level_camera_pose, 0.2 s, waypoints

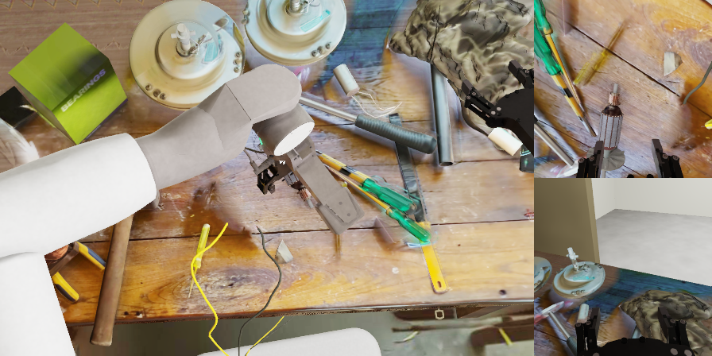R 322 806 428, -40 24 88, 91 0 41, 70. L 30 921 324, 6 100 3, -79 7 -61, 57. Camera 1030, 0 95 33, 100 0 0
R580701357460524588591500541070 L507730331506600503421507439057

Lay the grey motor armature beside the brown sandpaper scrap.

L509732339506599511415510449058
